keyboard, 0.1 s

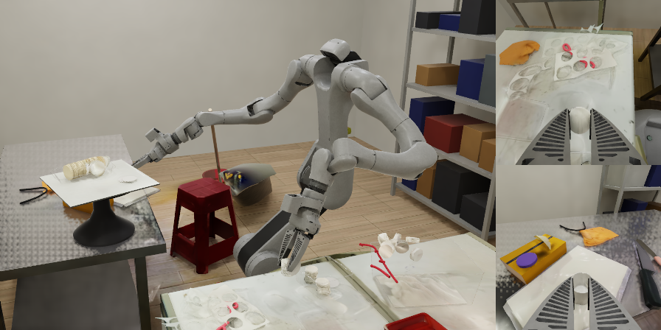R -525 798 2142, -83 56 -3, -4 -1 100, 25. L 117 808 1334, -38 85 -36, -53 12 84, 36. Camera 911, 0 34 94, 100 0 0

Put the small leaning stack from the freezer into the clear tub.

L> f2 w1 x10
